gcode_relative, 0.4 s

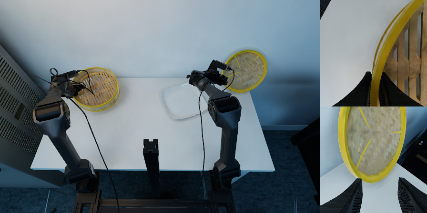R 488 -367 173, 44 -76 -47, -77 -59 23, 41. L 432 450 111, 34 21 -92, 45 -89 -4, 8. Camera -194 -36 920, 55 1 -83, -1 -100 -1

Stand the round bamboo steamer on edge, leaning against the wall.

T1 G91 G1 X0.0 Y0.0 Z0.0 A0.0 B0.0 C0.0 S42.1
T2 G91 G1 X1.4 Y5.6 Z24.0 A6.3 B-12.0 C-2.1 S0.0
